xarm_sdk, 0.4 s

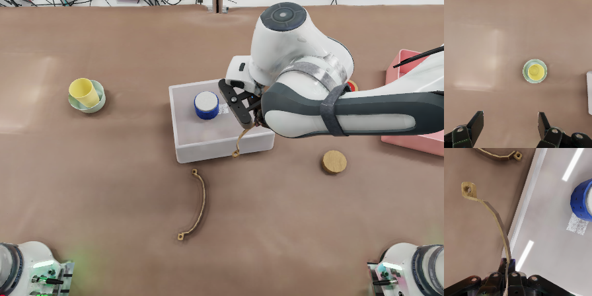R 372 -110 192, -1 -1 -100, 87 50 -1, 2. L 527 543 499, 2 1 -100, 3 -100 -1, 67. Camera 19 -15 867, 37 1 -93, 0 -100 0
right.set_servo_cartesian([372.0, -110.0, 192.0, -179.4, 0.0, 120.0])
right.set_gripper_position(25)
left.set_servo_cartesian([526.7, 543.2, 499.5, -179.6, -1.1, 1.9])
left.set_gripper_position(670)

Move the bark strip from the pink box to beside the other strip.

right.set_servo_cartesian([254.5, -60.7, 157.4, -180.3, -0.5, 151.6])
right.set_gripper_position(1)
left.set_gripper_position(677)
